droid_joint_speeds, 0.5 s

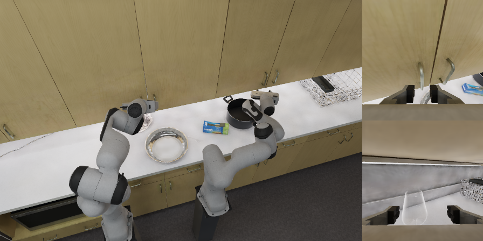R joints 88 -79 -119 -85 -36 196 9, 560 -916 221, 88 -40 -25, -41 -91 0, 78. L joints -2 -32 -31 -145 3 164 20, 433 13 477, 74 -18 -65, -23 -97 0, 25. Camera -616 84 1541, 62 -18 -76, -28 -96 0

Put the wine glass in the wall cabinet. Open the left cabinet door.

[0.01, 0.00, 0.00, 0.00, 0.00, 0.00, 0.00, 0.00, 0.00, 0.00, 0.00, 0.00, 0.00, 0.00, 0.00, 0.67]
